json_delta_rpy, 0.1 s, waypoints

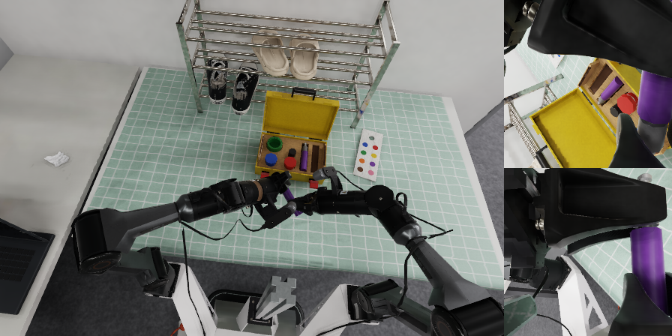R 193 -57 214, 13 81 -57, 53 -54 -66, 21. L 233 -19 223, 52 -54 -66, -27 63 -73, 32. Camera -117 40 910, 50 3 -87, 11 -99 3

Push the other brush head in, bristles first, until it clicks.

{"right": {"position": {"x": 1.0, "y": -0.2, "z": -0.3}, "rotation": {"roll": -0.3, "pitch": -0.5, "yaw": -0.4}, "grip": 0.00}, "left": {"position": {"x": 8.6, "y": 6.1, "z": 4.1}, "rotation": {"roll": -0.6, "pitch": 0.0, "yaw": 1.0}}}
